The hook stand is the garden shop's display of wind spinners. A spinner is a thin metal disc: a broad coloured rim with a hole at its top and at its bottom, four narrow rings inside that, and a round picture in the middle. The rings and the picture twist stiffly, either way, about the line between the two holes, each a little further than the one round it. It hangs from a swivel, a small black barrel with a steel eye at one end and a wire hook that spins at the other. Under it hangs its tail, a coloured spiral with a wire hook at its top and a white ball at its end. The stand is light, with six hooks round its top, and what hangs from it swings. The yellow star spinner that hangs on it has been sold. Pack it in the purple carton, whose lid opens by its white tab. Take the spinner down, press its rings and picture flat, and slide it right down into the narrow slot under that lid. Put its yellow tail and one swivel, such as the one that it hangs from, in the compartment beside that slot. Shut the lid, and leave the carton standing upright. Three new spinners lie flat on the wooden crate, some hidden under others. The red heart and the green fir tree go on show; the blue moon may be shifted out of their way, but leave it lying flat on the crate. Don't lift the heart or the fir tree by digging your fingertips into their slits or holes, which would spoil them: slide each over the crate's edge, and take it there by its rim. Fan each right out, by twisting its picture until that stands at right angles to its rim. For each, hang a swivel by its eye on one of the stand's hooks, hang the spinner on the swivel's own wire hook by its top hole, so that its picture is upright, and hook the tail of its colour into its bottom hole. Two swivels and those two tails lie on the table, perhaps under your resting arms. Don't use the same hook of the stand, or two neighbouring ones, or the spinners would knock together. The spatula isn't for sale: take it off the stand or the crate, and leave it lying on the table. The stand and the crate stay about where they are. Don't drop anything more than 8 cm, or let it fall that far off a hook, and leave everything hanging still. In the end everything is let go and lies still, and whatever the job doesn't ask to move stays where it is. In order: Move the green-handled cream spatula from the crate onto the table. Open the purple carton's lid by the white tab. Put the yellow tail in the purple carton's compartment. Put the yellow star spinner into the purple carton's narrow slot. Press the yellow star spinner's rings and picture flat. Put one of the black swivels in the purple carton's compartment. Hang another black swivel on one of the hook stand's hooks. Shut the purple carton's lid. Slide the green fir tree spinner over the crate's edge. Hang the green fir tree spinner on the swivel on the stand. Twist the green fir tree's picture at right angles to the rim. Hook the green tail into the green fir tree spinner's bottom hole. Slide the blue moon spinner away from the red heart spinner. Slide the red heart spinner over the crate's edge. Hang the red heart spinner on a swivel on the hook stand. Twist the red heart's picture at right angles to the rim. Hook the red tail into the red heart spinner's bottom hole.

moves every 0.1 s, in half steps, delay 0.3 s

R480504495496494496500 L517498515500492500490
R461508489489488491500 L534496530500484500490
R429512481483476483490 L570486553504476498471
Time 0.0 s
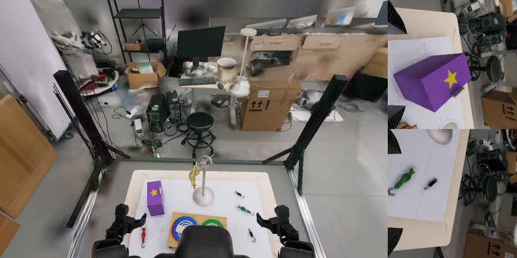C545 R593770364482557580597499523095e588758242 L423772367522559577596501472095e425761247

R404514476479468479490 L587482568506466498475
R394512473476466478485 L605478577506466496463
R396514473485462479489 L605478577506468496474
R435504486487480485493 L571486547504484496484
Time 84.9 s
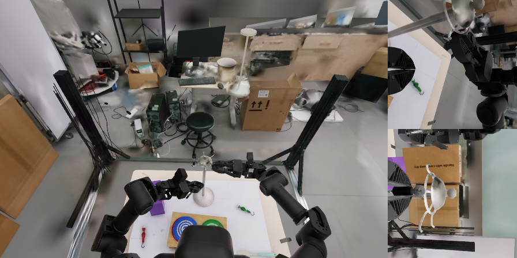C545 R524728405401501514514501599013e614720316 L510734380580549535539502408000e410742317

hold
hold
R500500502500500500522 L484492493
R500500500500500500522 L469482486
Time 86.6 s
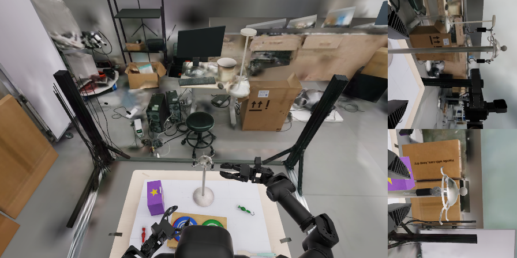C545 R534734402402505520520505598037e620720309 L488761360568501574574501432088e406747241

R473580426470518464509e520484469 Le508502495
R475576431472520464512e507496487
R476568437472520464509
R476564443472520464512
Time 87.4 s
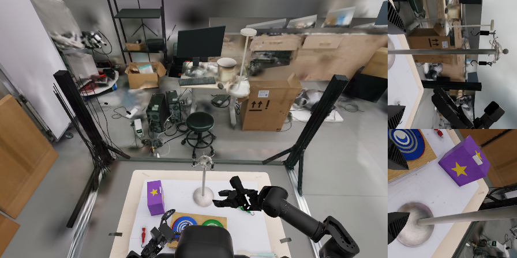C545 R528768378432565534561523576062e627714302 L487763358566500575575500434095e409748238

R478546473470520464509
R481544479472522464512e424522567
R481544479472522464508e422518561
R481544479470524464512
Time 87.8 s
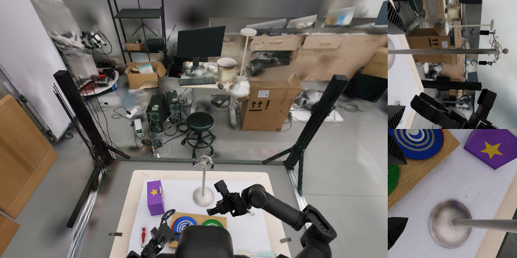C545 R523779369458587526578520559075e616719315 L487763358566500575575500434095e409748238

R481544481470524464509
R485536485478518471509
R491526489484512477506e454472537
R498514496491506489500e478468526
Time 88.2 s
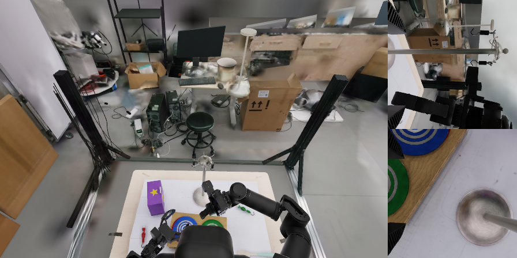C545 R519787364487599510591508541087e600721328 L487763358566500575575500434095e409748238

R504502506
R504502502
hold
hold
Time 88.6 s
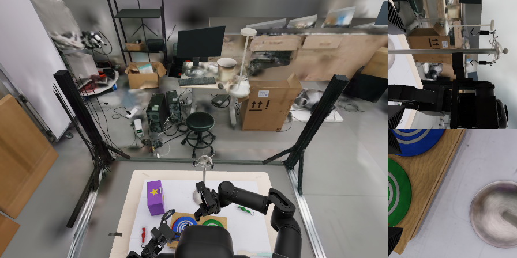C545 R517792362500600500594500534094e591719334 L487763358566500575575500434095e409748238

R504510502
R504520502500502500500
R506538500500504498500
R508550497500506498500e498492504
R504548496e496488506
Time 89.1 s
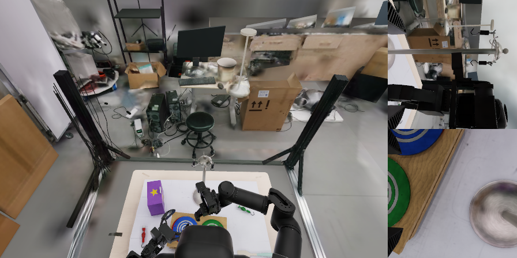C545 R517793362500600500594500534094e591718334 L487763358566500575575500434095e409748238

R506540504
R502530502
R502520498
R500510498
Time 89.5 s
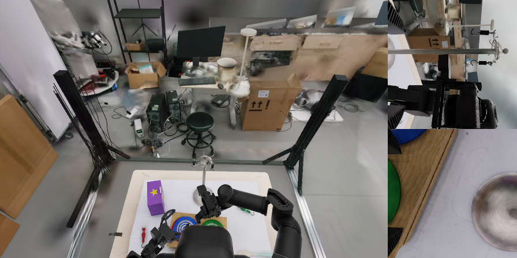C545 R518802362500600500595500531094e591719334 L487763358566500575575500434095e409748238

R498504498
Re498490504
Re500490504
hold
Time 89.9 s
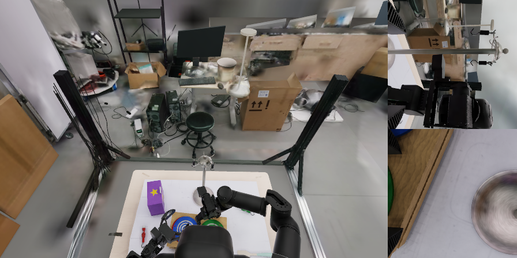C545 R519805362501600500595499531094e590720334 L487763358566500575575500434095e409748238

hold
hold
R498502500
R500506500
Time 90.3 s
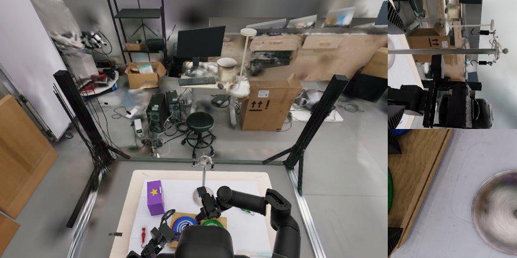C545 R519805362501600500595499531094e590719334 L487763358566500575575500434095e409748238

R500510502
R502514500
R502512498
R500500500
hold
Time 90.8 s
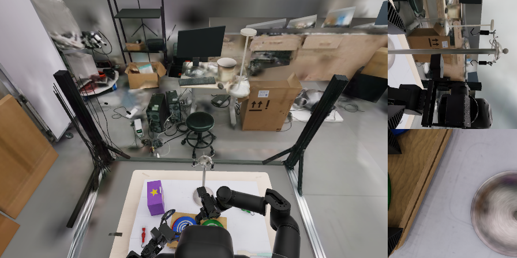C545 R518806362500600501595499531094e589719335 L487763358566500575575500434095e409748238

hold
hold
hold
R504500496
